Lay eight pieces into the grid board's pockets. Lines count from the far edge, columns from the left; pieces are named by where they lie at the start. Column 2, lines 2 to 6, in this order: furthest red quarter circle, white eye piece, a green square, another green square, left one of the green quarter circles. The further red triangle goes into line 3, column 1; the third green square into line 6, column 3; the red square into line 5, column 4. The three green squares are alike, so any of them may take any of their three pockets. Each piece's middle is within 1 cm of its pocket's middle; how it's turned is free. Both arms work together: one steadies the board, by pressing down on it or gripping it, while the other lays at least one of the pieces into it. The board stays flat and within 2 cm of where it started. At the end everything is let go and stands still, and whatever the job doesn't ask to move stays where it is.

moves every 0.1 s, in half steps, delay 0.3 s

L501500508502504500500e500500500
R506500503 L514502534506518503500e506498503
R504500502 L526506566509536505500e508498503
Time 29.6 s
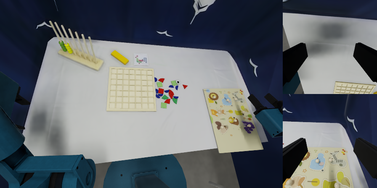C567 R635615298491537592600501510072e653598153 L421617272497600497488503599072e455593233

L543508596513552508500e509496505
L562508618517566510500e511496507
R504500500 L589510632521576511500e513496508
L620512638523584513500e515494508
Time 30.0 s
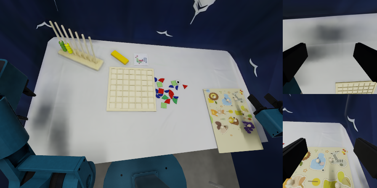C567 R635615298491537592600501510072e653598153 L424618285492600505514496599072e455593233

L651514633523590513500e517494508
L679516619523594513500e519492510
L702520597523594513500e521492509
L719524573523592511500e521492509
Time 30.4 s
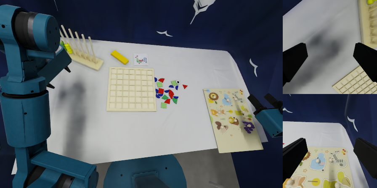C567 R635615298491537592600501510072e653598153 L452621319493595531578486561072e458592235

L724526546521590509500e521492509
L718530517519584508500e523492507
L700532494519574506500e522494505
L678532476517566506500e520494502
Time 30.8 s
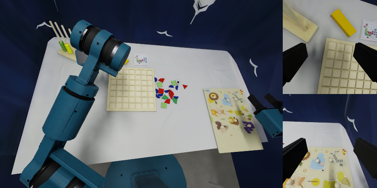C567 R635615298491537593600501510072e653598153 L493626333509589544599489501072e461591236

L651530466516558504500e518494502
L621524468512544501500e516496502
L586518472508530501500e514494502
L551508482504518500500e510496501
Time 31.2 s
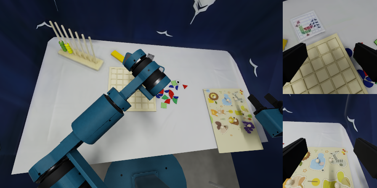C567 R635615298491537592600501510072e653598153 L531634330529583547586498450072e464590237

L521500493500506498500e506498501
L510494497
L508494497
L508496499
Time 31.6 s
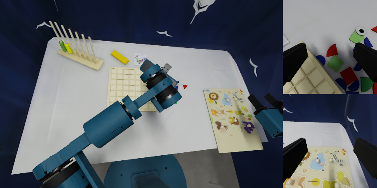C567 R635615298491537592600501510072e653598153 L542637326535582545578501437072e466590237

L506496499
L506494499
L504496499
L504498499
hold
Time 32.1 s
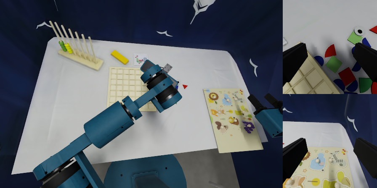C567 R635615298491537592600501510072e653598153 L543637326535582545578501437072e466590237

hold
hold
L500504502500500500460
L500510504500500500460
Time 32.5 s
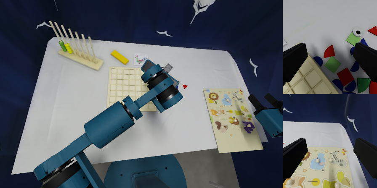C567 R635615298491537592600501510072e653598153 L543637326536582545578501437072e466589237

L501510504500500500472
L501508504500500502488e482490518
L500508504500500500495e479490522
L497506506
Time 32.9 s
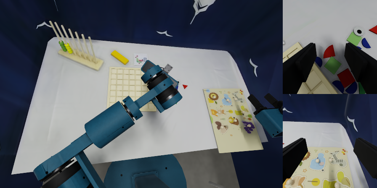C567 R635615298491537592600501510072e653598153 L543638326536582545578501437036e466589237

L500506502
L500506502
L500506502
L500506502
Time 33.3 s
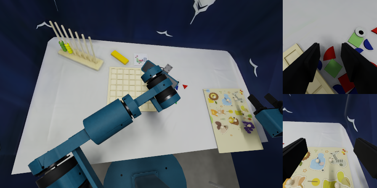C567 R635615298491537592600501510072e653598153 L544639327536582545578500437032e464588239

L500504502e495494509
L500504502e493494509
L500504502
L500504500
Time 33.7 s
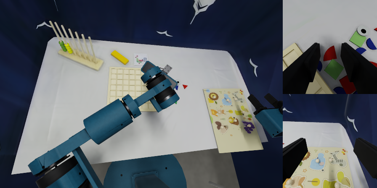C567 R635615298491537592600501510072e653598153 L544640327536582545578500437032e464588240

L500504500
L500504500
L500504500
L500504500
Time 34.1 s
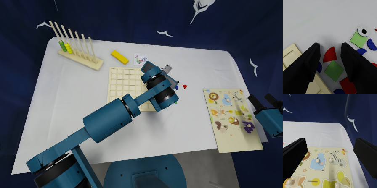C567 R635615298491537592600501510072e653598153 L544641328536582545578500437032e463587240

L500504500
L500504500
hold
hold
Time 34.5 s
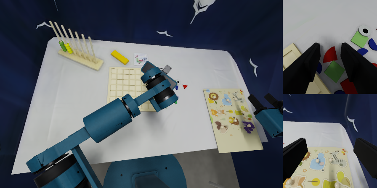C567 R635615298491537592600501510072e653598153 L544642328536582545578500437032e463587240

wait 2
L498508498
L496514498
L498510498
L500506500
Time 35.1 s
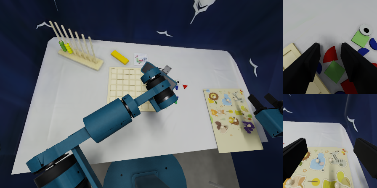C567 R635615298491537592600501510072e653598153 L544643328536582545578500437032e463588240

L500506500
L500504500500500500487
L500502500500500500487
L500502498500500500494
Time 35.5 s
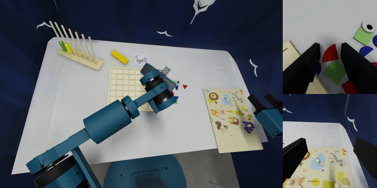C567 R635615298491537592600501510072e653598153 L544644328536581545578500437028e463588240

hold
hold
hold
L500492500
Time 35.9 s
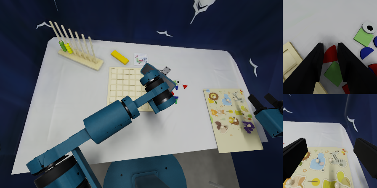C567 R635615298491537592600501510072e653598153 L544644328536581545578500437021e463588240

L500484500
L502476502
L502472502
L502472500
L500486500
hold
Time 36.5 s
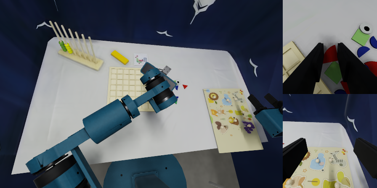C567 R635615298491537592600501510072e653598153 L543641328536582545578500437021e463588240

hold
hold
hold
L475502503500492500500e493508495
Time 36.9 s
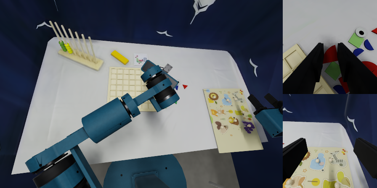C567 R635615298491537592600501510072e653598153 L543639328536582545578500438021e460589239

L406506511498470502500e465528476
L331508512498450500500e439548454
L286504506500438500500e423556440
L293500497500440500500e431546441
L360496491502460500500e455528460
L446500493502486500500e480510483
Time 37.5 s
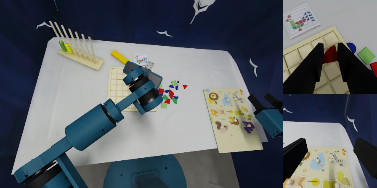C567 R635615298491537592600501510072e653598153 L506639330516582555596500472021e452595232

L490502499
hold
hold
hold
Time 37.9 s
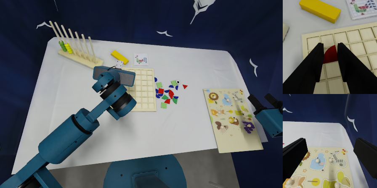C567 R635615298491537592600501510072e653598153 L492639329508582557599501485021e445600226

L502508500e504500499
L506522501e506502497
L506524499e506502497
L502512498e504500499
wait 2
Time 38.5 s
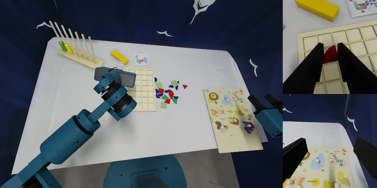C567 R635615298491537592600501510072e653598153 L493643329508582557599501484021e445600226

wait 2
L496500501
L492500501
L494500501
Le491496507
L500500500500498500514e493496507
L500498500500498500514
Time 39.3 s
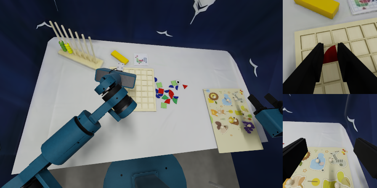C567 R635615298491537592600501510072e653598153 L493643329509582557599501484021e445600226

L500500500500500500505
hold
hold
hold
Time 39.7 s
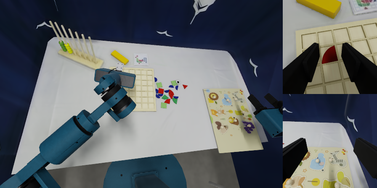C567 R635615298491537592600501510072e653598153 L493643329508582557599500485034e444600226

L500492500
L500484500
L500476502
L500472502
L502472500e488488519
L502484500e486490516
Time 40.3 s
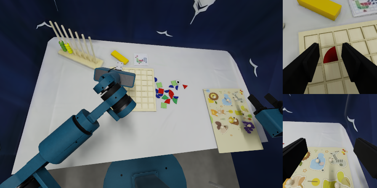C567 R635615298491537592600501510072e653598153 L492640329508582557599500486034e443599227

L498494502
hold
hold
hold
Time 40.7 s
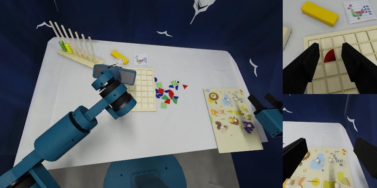C567 R635615298491537592600501510072e653598153 L493636329508582557599500485034e444598229

L564512486498514500500e528498501
L704530446496546500500e589496501
L793524411500566500500e629488498
L736508418502552500500e605486495
L599500462500522500500e547492498
L519498494
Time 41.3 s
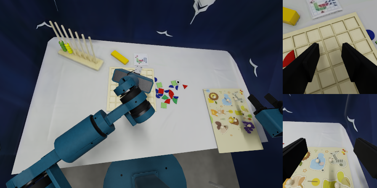C567 R635615298491537592600501510072e653598153 L529641319524582552590501457034e454597230

hold
hold
hold
L498504500
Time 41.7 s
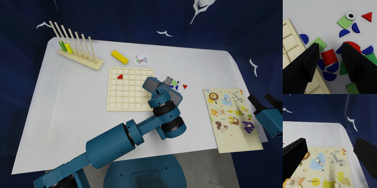C567 R635615298491537592600501510072e653598153 L543640314529582549585501448034e464596229

L498506500
L498506500
hold
L498504500e507506489
L498506502e510506487
L500506500
L500504500
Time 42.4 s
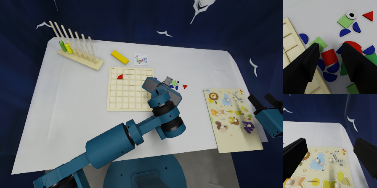C567 R635615298491537592600501510072e653598153 L542642314529582549585501448034e464596229

L500504500
L500504500
L498504502
L498506502
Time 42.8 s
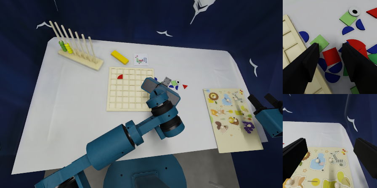C567 R635615298491537592600501510072e653598153 L542643314529582549585501448034e465597227

hold
hold
hold
hold
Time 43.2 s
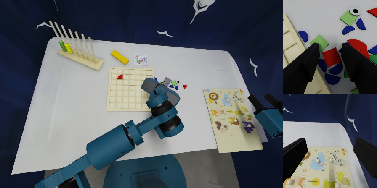C567 R635615298491537592600501510072e653598153 L542643314529582549585501448034e465597227

hold
L502500498500498500500
L502502498
L502504498
L502506498
L500506500
L500506500
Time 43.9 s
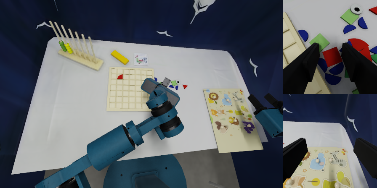C567 R635615298491537592600501510072e653598153 L542644314529582549586501448034e465597227

L500504500500498500488
L500502498500498500488
L500500498500500500495
hold
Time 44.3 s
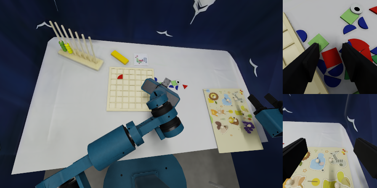C567 R635615298491537592600501510072e653598153 L543644314529582550586500449027e465597227

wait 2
L500492500
L500484500
L502478500
L502474500
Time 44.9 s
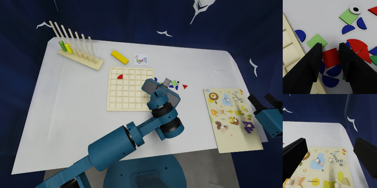C567 R635615298491537592600501510072e653598153 L542644314529582549586501449025e466597227

L500476502
L500486502
hold
hold
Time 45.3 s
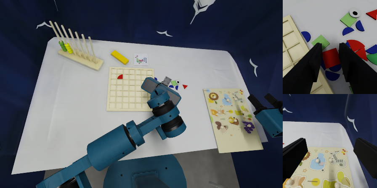C567 R635615298491537592600501510072e653598153 L542640314528582549586501449025e466596227

hold
L486498498500496498500e495508489
L442498495500488498500e485526462
L391498489500478498500e474542434
L355502480500472498500e468548417
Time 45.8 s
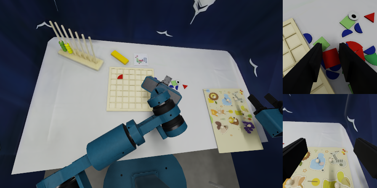C567 R635615298491537592600501510072e653598153 L542638314529582550587500450025e465598225

L354506474500472502500e470540420
L398506477498480502500e480524447
L461506489498494500500e493510479
L492504497
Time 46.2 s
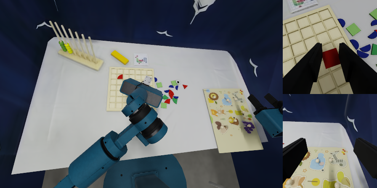C567 R635615298491537592600501510072e653598153 L514638311519581555594501467025e461604214

hold
hold
hold
L498510500e499502496
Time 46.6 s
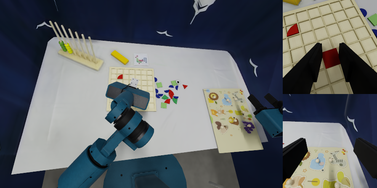C567 R635615298491537592600501510072e653598153 L508639309517582555595501470025e459607209

L496526500e495504489
L496530498500498500500e493504489
L498514498e497502494
hold
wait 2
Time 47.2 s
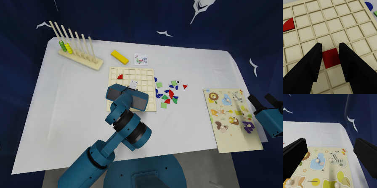C567 R635615298491537592600501510072e653598153 L508643309517582555596500470025e458607207

hold
L500500500500500500509
L500500500500500500509
hold
hold
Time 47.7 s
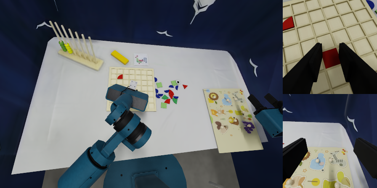C567 R635615298491537592600501510072e653598153 L508643309517582555596500470032e458607207

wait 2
L500492500
L500484500
L500478500e473496527
L500474500e466494532
